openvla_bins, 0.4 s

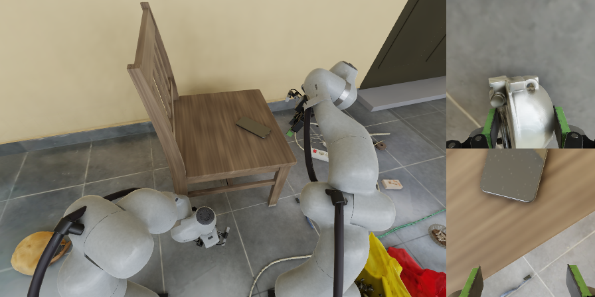R 304 -88 1002, -42 60 68, 35 -59 73, 87. L -98 434 1097, -9 54 84, -28 80 -54, 60. Camera 1146, 2 -66 -75

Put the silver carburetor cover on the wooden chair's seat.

155 152 128 133 104 132 255 134 117 113 128 127 129 57
